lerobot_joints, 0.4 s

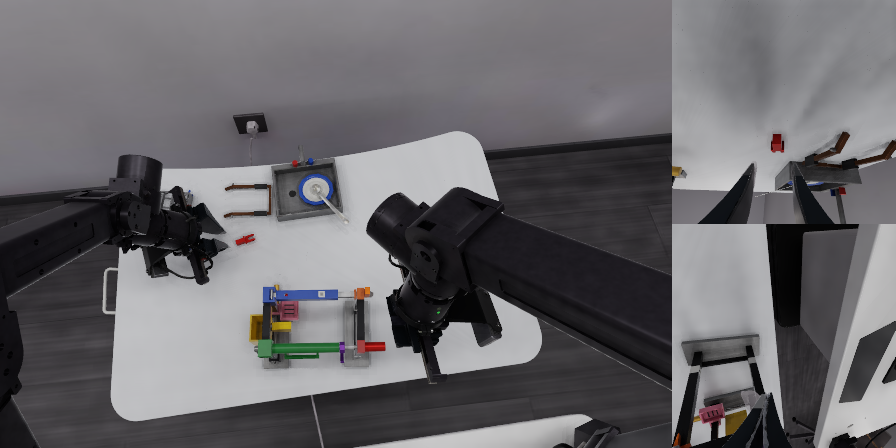R joints 35 98 66 -64 -18 127, 191 -100 148, -33 20 -92, -94 2 34, 0. L joints -9 124 75 -25 27 -116, 410 153 43, 12 -48 -87, 97 23 0, 25. Camera 135 -7 743, 37 -5 -93, -13 -99 0
{"right_j1.pos": 35.4, "right_j2.pos": 98.4, "right_j3.pos": 66.2, "right_j4.pos": -64.1, "right_j5.pos": -18.4, "right_j6.pos": 126.6, "right_grip.pos": 0, "left_j1.pos": -9.2, "left_j2.pos": 124.3, "left_j3.pos": 75.2, "left_j4.pos": -25.0, "left_j5.pos": 26.8, "left_j6.pos": -116.2, "left_grip.pos": 29}

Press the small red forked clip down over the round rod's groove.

{"right_j1.pos": 35.4, "right_j2.pos": 98.4, "right_j3.pos": 66.2, "right_j4.pos": -64.1, "right_j5.pos": -18.4, "right_j6.pos": 126.6, "right_grip.pos": 0, "left_j1.pos": -10.5, "left_j2.pos": 127.4, "left_j3.pos": 75.7, "left_j4.pos": -21.6, "left_j5.pos": 26.5, "left_j6.pos": -117.5, "left_grip.pos": 30}
